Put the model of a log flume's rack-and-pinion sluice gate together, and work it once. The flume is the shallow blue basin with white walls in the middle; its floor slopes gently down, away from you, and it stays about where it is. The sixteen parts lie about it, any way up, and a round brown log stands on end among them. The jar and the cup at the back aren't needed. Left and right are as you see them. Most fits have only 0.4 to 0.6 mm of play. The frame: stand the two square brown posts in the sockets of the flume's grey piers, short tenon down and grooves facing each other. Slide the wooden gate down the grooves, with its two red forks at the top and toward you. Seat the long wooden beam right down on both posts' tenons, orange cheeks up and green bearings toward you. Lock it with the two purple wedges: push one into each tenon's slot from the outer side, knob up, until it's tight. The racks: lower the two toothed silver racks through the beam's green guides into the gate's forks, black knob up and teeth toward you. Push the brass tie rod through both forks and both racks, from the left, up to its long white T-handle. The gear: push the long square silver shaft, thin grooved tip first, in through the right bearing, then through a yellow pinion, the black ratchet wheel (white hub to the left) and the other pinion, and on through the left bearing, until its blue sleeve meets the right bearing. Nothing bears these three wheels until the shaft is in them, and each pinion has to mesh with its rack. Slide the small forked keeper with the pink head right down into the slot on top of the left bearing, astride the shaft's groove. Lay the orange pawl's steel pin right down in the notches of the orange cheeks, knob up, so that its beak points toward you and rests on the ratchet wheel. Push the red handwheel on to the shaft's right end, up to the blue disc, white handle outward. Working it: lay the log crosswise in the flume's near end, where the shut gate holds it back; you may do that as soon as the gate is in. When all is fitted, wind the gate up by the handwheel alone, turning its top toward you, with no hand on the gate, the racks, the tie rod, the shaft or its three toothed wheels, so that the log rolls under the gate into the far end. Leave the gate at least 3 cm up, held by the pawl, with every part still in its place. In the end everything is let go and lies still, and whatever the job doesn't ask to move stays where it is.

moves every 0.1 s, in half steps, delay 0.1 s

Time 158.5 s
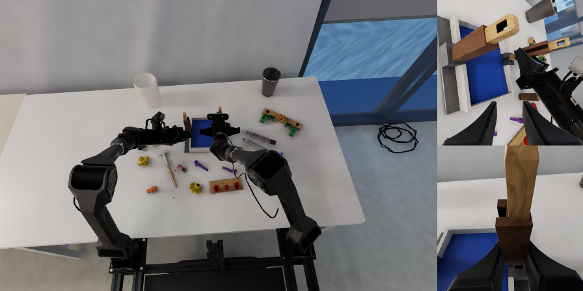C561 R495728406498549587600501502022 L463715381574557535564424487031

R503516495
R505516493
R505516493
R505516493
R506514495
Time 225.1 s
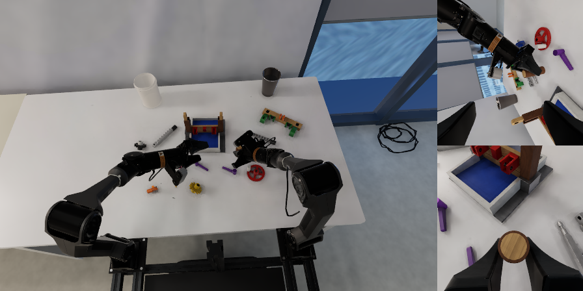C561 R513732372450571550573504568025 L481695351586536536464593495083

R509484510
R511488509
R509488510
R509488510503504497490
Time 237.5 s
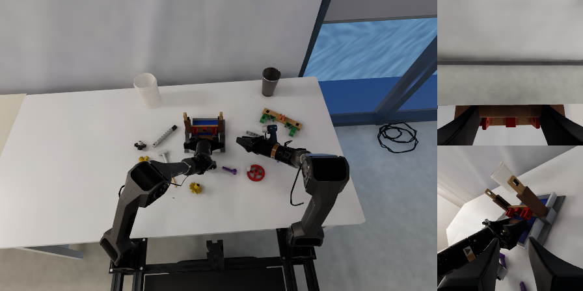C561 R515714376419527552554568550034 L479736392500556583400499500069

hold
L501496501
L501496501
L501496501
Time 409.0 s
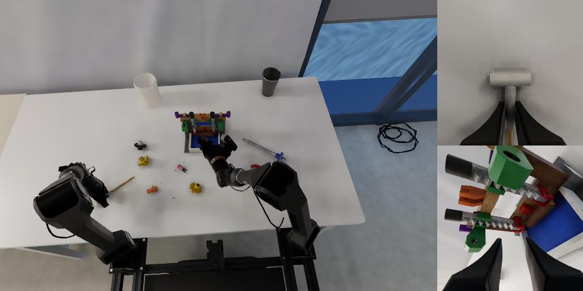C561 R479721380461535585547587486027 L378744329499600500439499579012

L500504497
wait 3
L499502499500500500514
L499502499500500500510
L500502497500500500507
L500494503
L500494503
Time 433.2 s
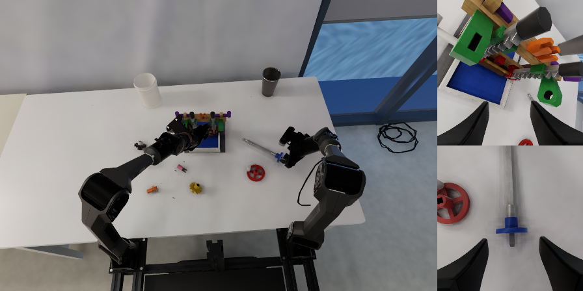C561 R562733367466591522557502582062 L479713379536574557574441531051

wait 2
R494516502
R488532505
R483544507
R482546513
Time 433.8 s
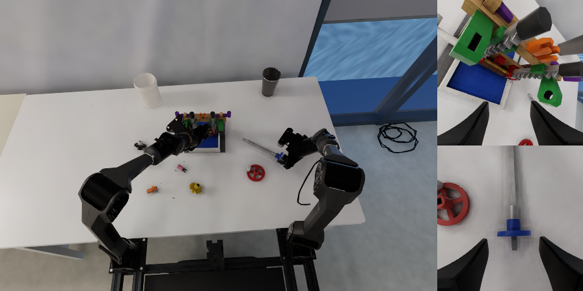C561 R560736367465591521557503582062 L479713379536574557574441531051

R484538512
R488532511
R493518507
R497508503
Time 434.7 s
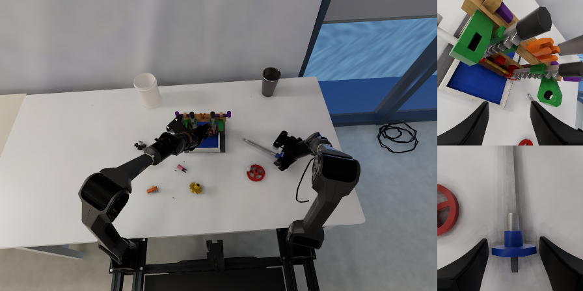C561 R558743369466591522557502582062 L479713379536574557574441531051

R500500500500500500460
R500500500500500500460
R500500500500500500460
R499500501500500500460
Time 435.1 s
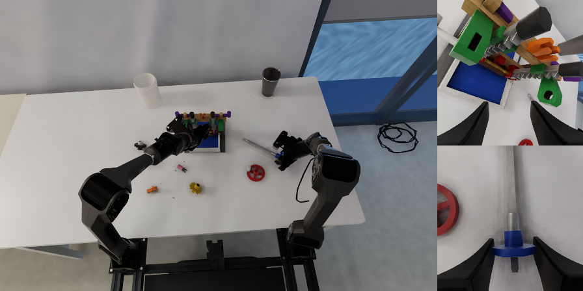C561 R558743369466591522557502582046 L479713379536574557574441531051

R499500501500500500460
R500476500
R500452500
R500436500
R500428503
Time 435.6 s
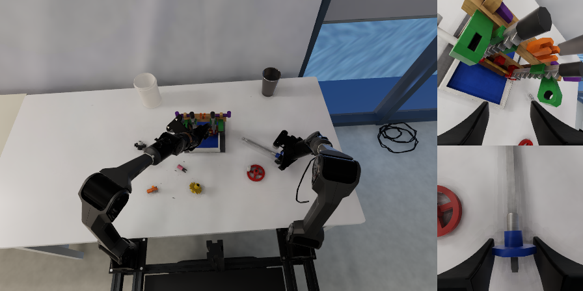C561 R558741369465591521558503582046 L479713379536574557574441531051

R501448501
R500470500
R501484499
R501486501
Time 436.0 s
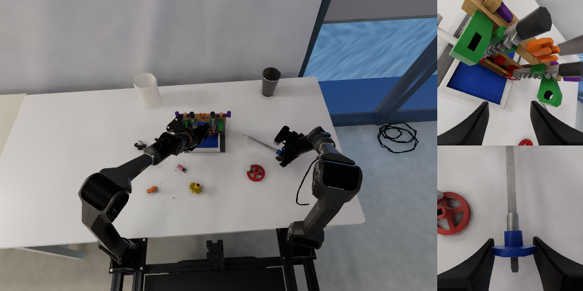C561 R558735369465591521558503582046 L479713379536574557574441531051

R501486501
R501486501
R501488501
R501492501
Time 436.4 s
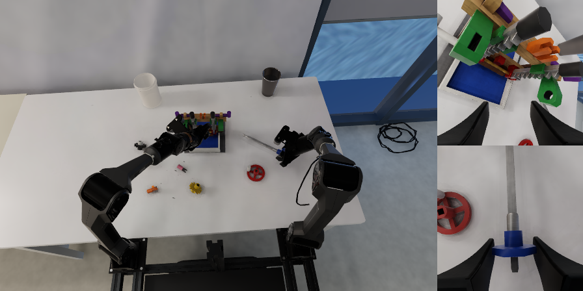C561 R558734369465591521557503582046 L479713379536574557574441531051

R501496501
hold
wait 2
R508476503502500496490 L500510503508508503500
R514454506503502495490 L502520506519514507500
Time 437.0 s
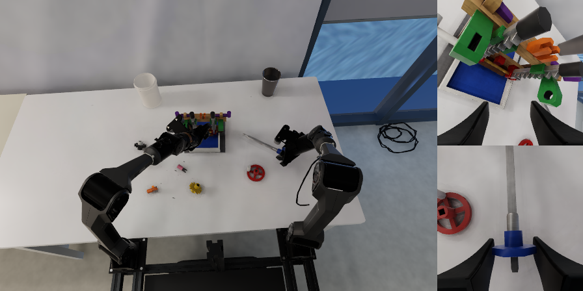C561 R558733369466591522557502582046 L479713379536574557575441530051

R561464518509508474490 L501534507535524515500
R605490527514514453490 L497542508547530520500
R637506539523516439490 L491540505555534529500
R650504554534516433490 L486532502559534533500
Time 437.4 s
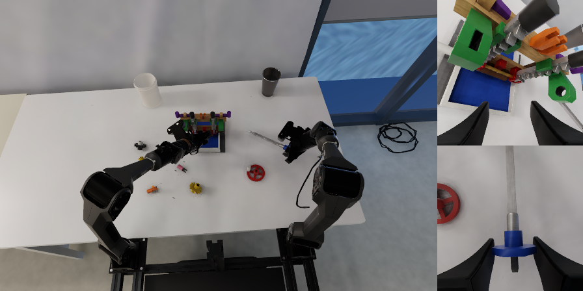C561 R570729372485595527559486580046 L478721380539565566583445505051

R639488566542508436490 L476522497557526535500
R623476572548500439490 L472516493556522533500
R593462581553488448490 L478506493544516528500
R567454585557480452490 L482500495531510520500
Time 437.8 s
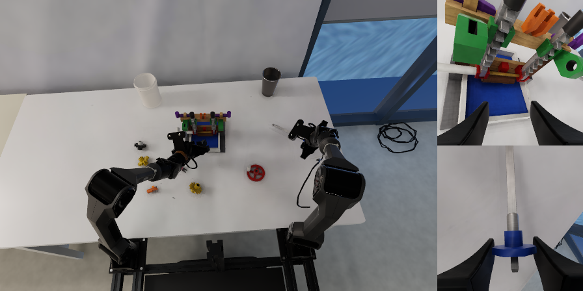C561 R588726381514587546551453572046 L474725378539552576590460481051

R523450584556466464490 L492496500518504511500
R491450580555458472490 L496498501510502505500
R448458568550446485490
R419464556546438497490
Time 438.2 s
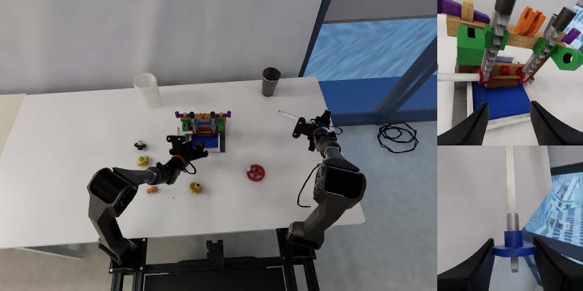C561 R593718394521565573526424560046 L473724378539546580591468474051

R386478532536432508490
R366486512528428513490
R351498486517426522490
R341504465510426526490
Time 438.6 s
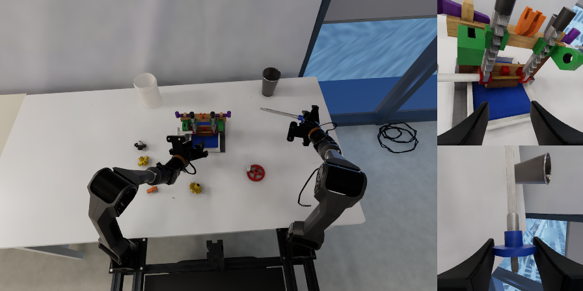C561 R574712400486548587504413549046 L473724378539546580591469474051

R344508451504434529490
R349508444500444527490
R379508460496464520490
R411506475496480514490
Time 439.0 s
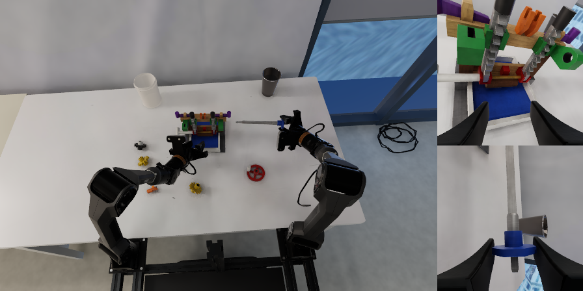C561 R555713394458544579499412548046 L473725378539546580591469474051

R450502489498492510490
R475498493500498508490
R489496497501500507490
R495496497500500506490
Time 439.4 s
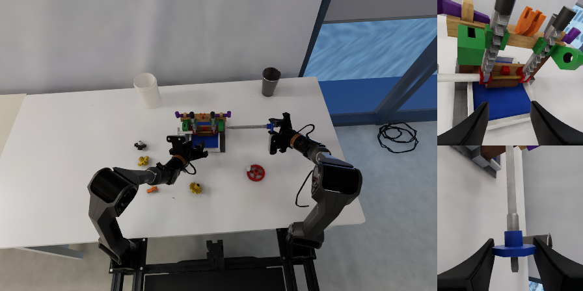C561 R546714392451544576498413549046 L473725378539546580591469474051

R495498497
R495498497
R495498497
R496496498
R496496498
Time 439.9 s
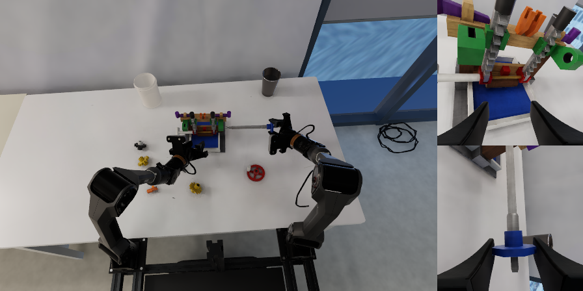C561 R546714391451544576499413549046 L472725378539546580591469474051

R497496500
hold
hold
hold
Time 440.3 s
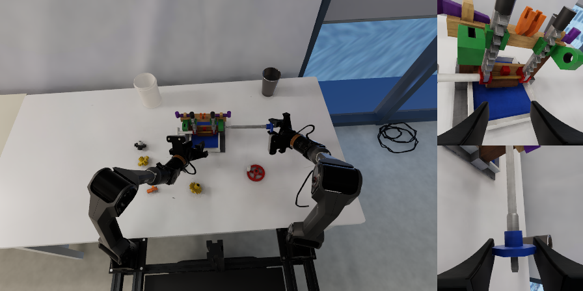C561 R546713391451543576500413549046 L472725378539546580591469474051

hold
R499500499
hold
R499500499501500501490
R497498500
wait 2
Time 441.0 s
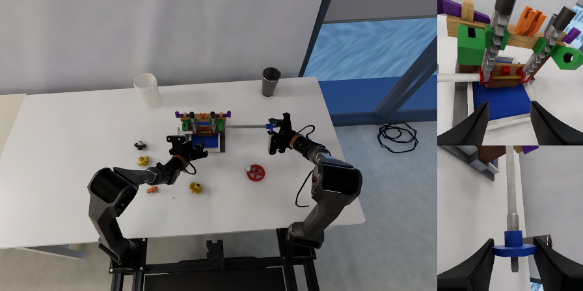C561 R545713391450542576501413549046 L472725378539546580591469474051

R499500499
R497502500
R493502498
R492502500
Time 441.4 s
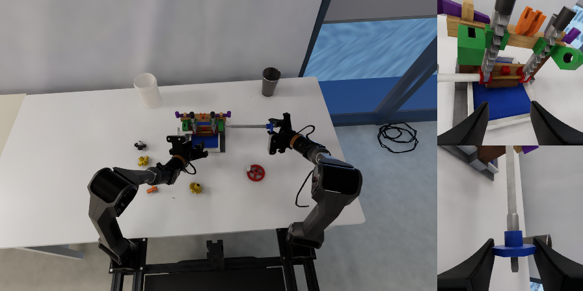C561 R545713391451542576501413549046 L472725378539546580591469474051

R489502499
R490502501
R487502501
R487504501
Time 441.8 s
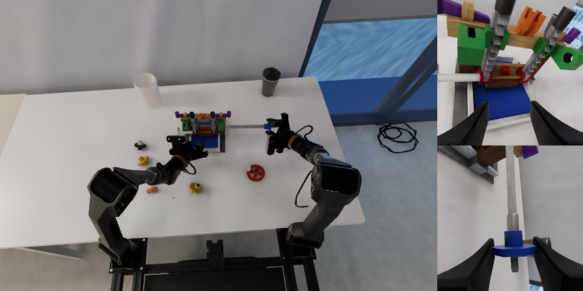C561 R543713391449541576501412548046 L472725378539546580591469474051

R493504501
R493506501
R491506502
R490506501
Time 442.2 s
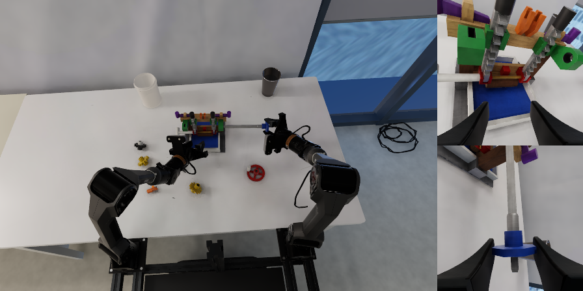C561 R541713391449541576501412548046 L473725378539546580591469474051

R496506501
R503506500
R506504500
R506506500
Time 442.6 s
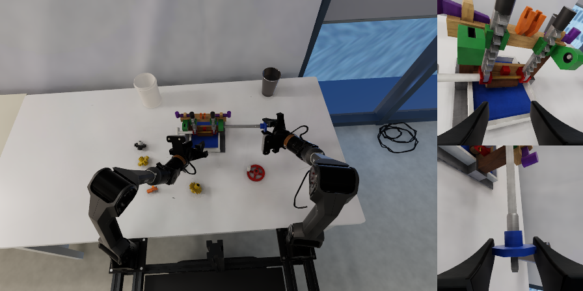C561 R539713391449541576501412548046 L473725378539546580591469474051

R506506500
R503504500
R503504500
hold
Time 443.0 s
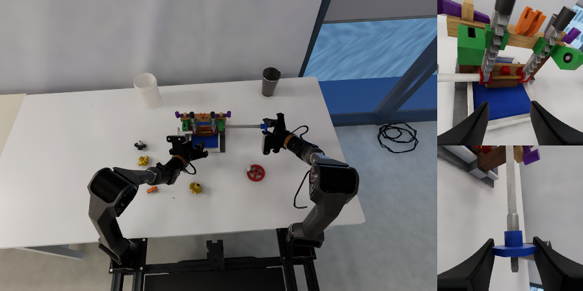C561 R540713391450542576501413549046 L473725378539546580591469474051

hold
hold
L517492477496496490500
L532484455496492480500
L549476414488486465485
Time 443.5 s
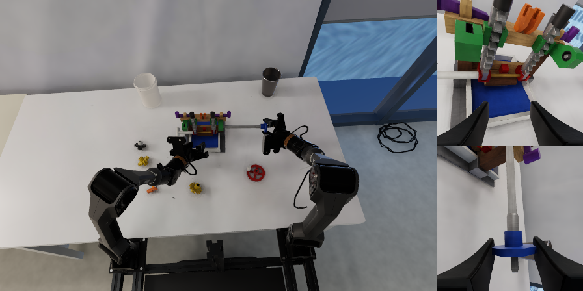C561 R540713391450542576501413549046 L475725375539547579591466475051

L555462387486480454485
L541464365480474448481
L524470356476470446487
L490486354470466451494
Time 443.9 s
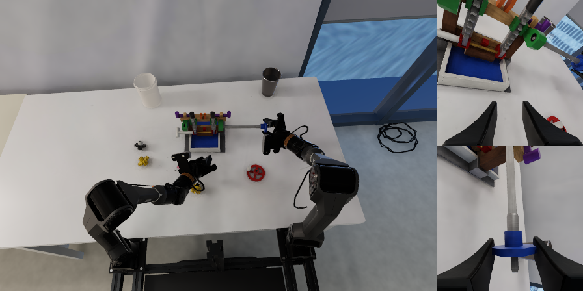C561 R540713391450542576501413549046 L483721353541545579582444489025

L466496354469462456500
L434512363467460463500
L412524374464458468500
L407542414467460478500
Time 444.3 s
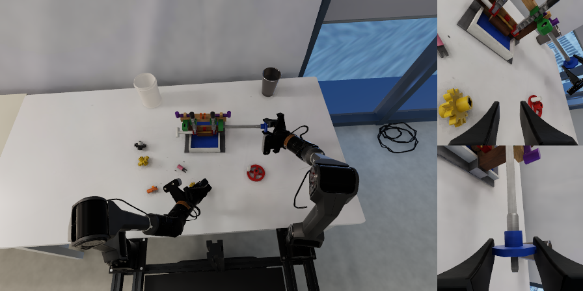C561 R540713391450542576501413549046 L478722331536550579570430512025

L412556447470462484500
L447548486481474490500
L478534509489484494500
L498520513496494498500
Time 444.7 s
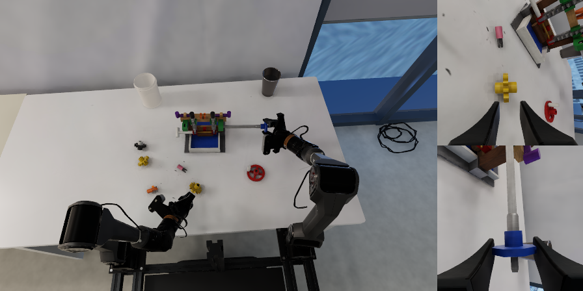C561 R540713391450542576501413549046 L465729323525558577559427535025

L504512504
L507508499
L506506498
L506504498
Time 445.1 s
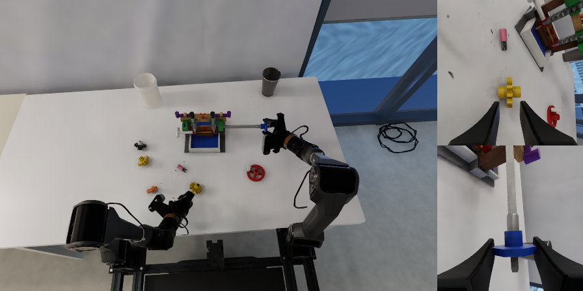C561 R540713391450542576501413549046 L465731324524558578558427537025

L506504498
L504504499
L504502499
hold
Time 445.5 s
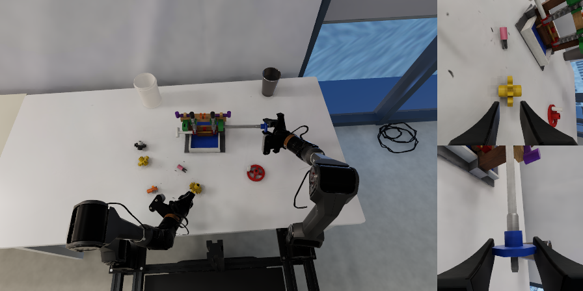C561 R540713391450542576501413549046 L465731324524559577559428537025

hold
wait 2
L505506509
L507512517
L511518525
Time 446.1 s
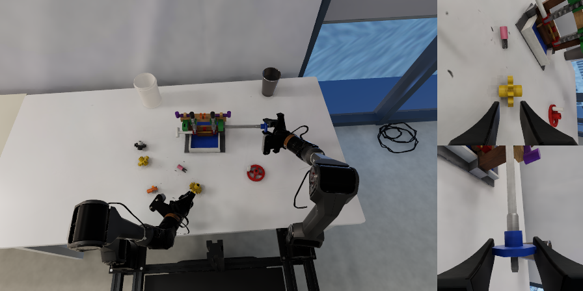C561 R540713391450542576501413549046 L465732325524559577559428537025

L514520528
L515520529
L515518529
L513516526
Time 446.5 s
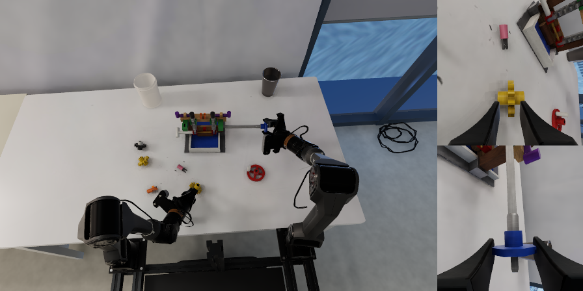C561 R540713391450542576501413549046 L467735330524559577559428537025

L509514522
L506508513
L502502506
hold
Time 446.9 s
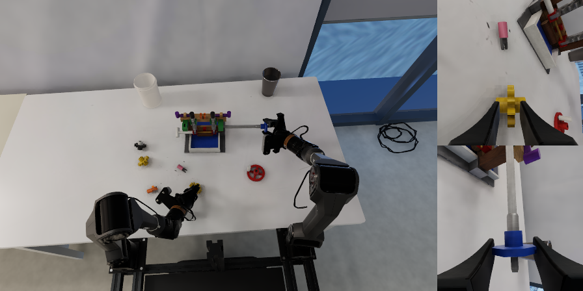C561 R540713391450542576501413549046 L468738333524560577559428537025

hold
hold
hold
L501498501501500499475
L501498501501500499475
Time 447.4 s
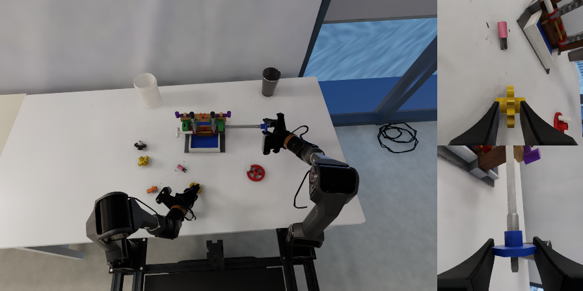C561 R540713391450542576501413549046 L468738333524560577559428537018

L501498501501500499489
L500500500500500500492
L499500501500500500492
L499500501501500501492
